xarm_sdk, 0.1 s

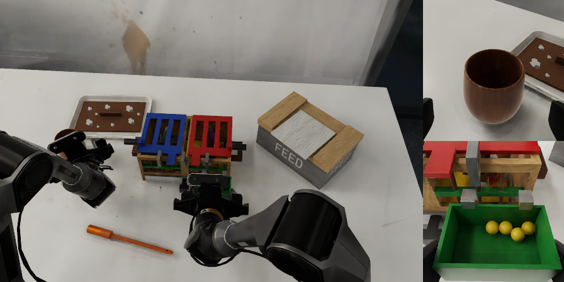R 305 -36 71, 83 1 -56, 1 -100 0, 84. L 388 327 82, 71 57 -42, 63 -78 0, 99. Camera -152 -69 821, 63 5 -77, 8 -100 0
right.set_servo_cartesian([304.5, -35.6, 71.5, -179.8, -56.3, 0.3])
right.set_gripper_position(714)
left.set_servo_cartesian([388.3, 326.8, 82.5, 179.8, -65.2, 39.2])
left.set_gripper_position(843)

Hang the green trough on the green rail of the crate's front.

right.set_servo_cartesian([306.5, -31.8, 71.6, -179.5, -55.9, 0.6])
right.set_gripper_position(370)
left.set_servo_cartesian([388.4, 326.8, 82.5, 179.8, -65.2, 39.2])
left.set_gripper_position(848)
